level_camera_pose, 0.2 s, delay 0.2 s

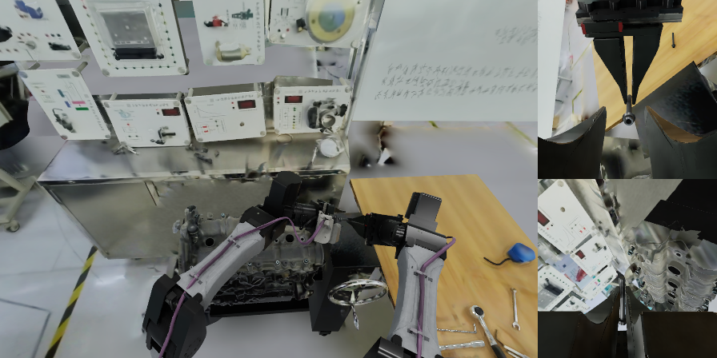R 223 611 433, -26 65 71, -17 70 -70, 5. L 181 588 424, 97 22 -2, -18 73 -66, 36. Camera 888, -1 72 70, 100 1 0
R556653358474565571483570430005 L545647356597522498482573434036

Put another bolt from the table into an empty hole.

R556653358474565572483570430000 L546647356597522498482572434032
